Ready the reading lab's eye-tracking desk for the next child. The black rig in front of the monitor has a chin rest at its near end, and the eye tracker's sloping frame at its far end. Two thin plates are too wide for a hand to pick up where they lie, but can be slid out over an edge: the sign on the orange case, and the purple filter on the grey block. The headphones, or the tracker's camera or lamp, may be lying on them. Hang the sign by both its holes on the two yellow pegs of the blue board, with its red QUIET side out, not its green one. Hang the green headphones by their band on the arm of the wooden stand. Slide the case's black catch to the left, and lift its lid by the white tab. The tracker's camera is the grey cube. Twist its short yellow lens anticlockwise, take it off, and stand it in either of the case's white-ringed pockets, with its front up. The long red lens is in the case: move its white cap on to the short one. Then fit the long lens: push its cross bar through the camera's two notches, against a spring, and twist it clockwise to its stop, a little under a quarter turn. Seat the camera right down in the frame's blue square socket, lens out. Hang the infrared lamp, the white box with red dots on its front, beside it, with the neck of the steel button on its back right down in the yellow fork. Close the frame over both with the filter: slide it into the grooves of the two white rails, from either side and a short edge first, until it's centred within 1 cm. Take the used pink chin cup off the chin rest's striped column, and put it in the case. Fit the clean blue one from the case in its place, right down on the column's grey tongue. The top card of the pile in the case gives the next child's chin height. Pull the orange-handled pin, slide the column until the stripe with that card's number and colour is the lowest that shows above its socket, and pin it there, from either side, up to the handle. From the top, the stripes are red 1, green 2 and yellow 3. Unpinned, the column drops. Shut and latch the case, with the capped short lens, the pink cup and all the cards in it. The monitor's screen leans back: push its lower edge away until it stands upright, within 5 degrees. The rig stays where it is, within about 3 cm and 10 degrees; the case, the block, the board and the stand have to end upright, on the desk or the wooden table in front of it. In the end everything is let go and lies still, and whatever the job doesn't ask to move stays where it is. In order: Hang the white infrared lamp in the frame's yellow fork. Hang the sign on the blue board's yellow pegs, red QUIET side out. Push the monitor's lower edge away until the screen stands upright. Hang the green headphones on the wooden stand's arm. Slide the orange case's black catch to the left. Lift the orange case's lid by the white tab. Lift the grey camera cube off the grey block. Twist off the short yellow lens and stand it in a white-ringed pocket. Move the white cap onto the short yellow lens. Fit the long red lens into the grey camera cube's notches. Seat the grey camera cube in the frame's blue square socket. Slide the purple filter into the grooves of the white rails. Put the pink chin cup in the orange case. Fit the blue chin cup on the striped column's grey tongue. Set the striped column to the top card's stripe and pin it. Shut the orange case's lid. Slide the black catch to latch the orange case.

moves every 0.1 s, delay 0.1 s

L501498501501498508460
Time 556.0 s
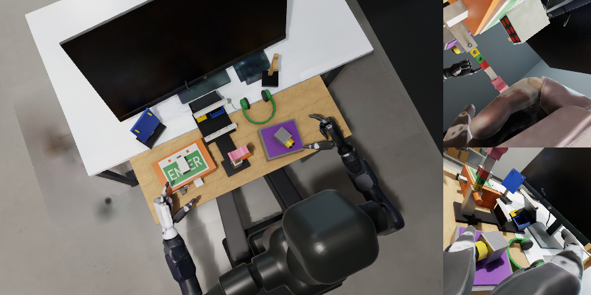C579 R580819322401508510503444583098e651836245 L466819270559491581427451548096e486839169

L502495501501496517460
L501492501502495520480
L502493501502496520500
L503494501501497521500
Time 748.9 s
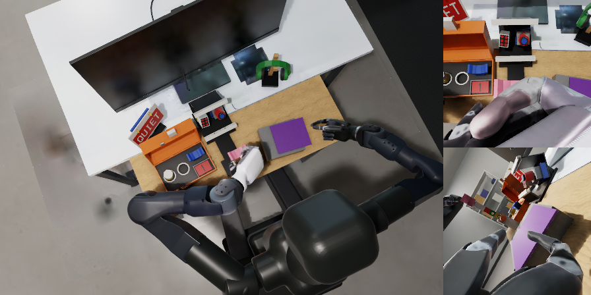C579 R591841334400497496495588548026e674797279 L520790296474581552589500545081e449767255

R502502502485504494500 L500499500
R502502501484504495500e494468525
R502503501484503495500 Le498487497
R502502505486503495500 Le498487496
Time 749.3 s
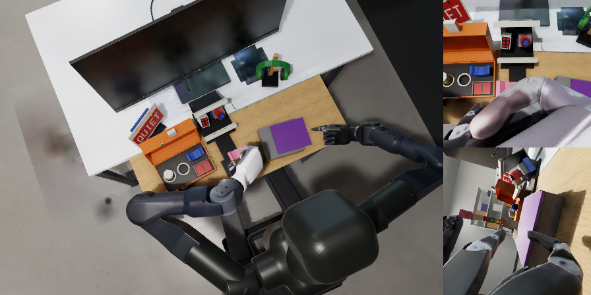C579 R592844332400502502502598522026e673785288 L520790296473581552589500546081e449764254

R501501507486504495500
R497501506491502496500
R494499508
R493501506500500499500
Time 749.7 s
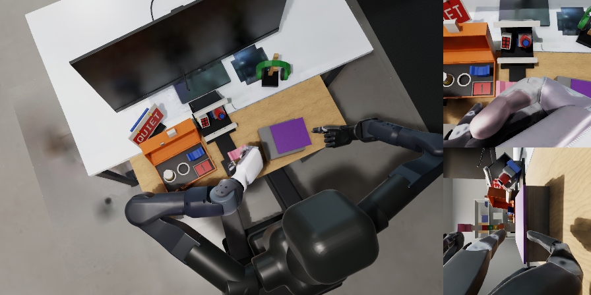C579 R593846332400508506508600504026e669777296 L519790296473581552589500546081e448762253

R494506501498501499500e491496512
R493509499497500499500e489496513
R490505502498499500500 Le499494498
R490500504 Le499494498
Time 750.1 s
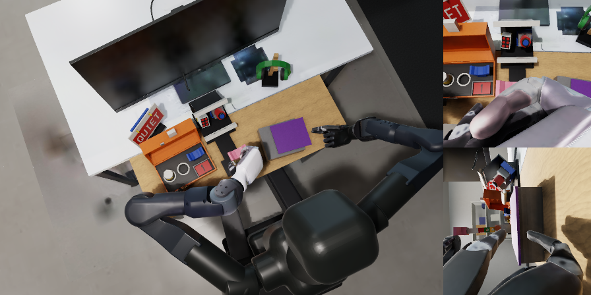C579 R592849333401511507511599500026e667775299 L520790296473581552589500546081e448761253

R494501500
R497503498e496498504
R497503498e496498504
R497501500
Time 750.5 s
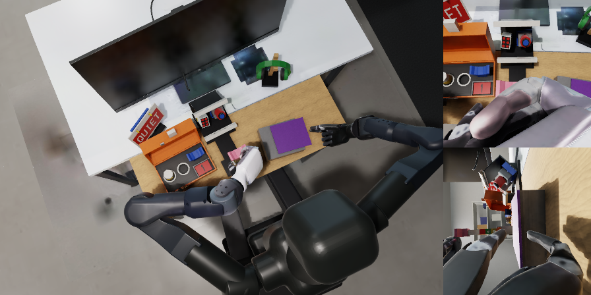C579 R591849333401510507510599500026e666775301 L519790296473581552589500546081e448760253

R496500501
R498501500
hold
hold
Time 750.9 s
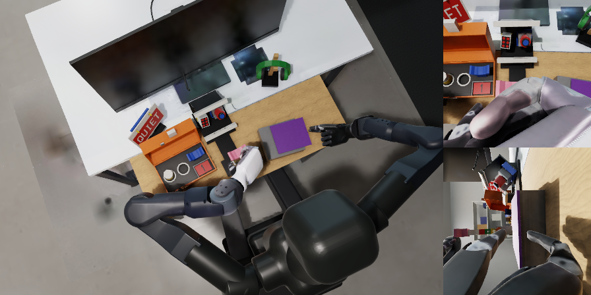C579 R591849333401510507510600500026e665775301 L520790296473581552589500546081e448760253

hold
hold
hold
hold
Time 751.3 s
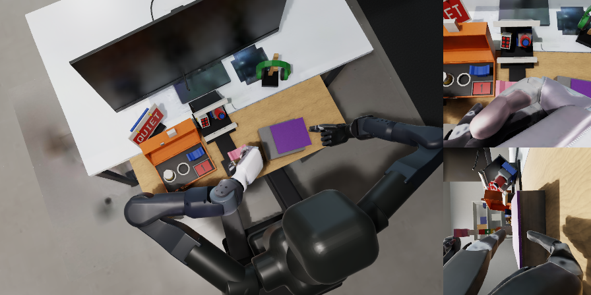C579 R590849334401510507510600500026e665775302 L520790296473581552589500546081e448760253

R494501501
R488502501
R486503500
R491502500
R493501499e492495509
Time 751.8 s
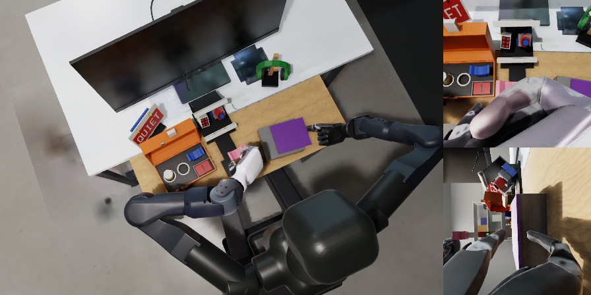C579 R587850334401509507509600500026e664776303 L520790296473581552589500546081e448760253

R493502500e491493510
R490499501
R488497502
R490500500
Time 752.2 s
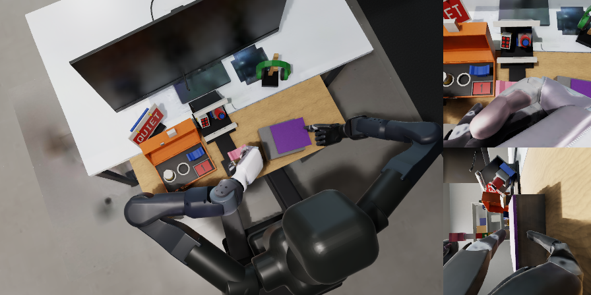C579 R585850334401510507510600500026e661776306 L520790296473581552589500546081e448760253

R494501499
R498501499e495496505
Re496495504
hold
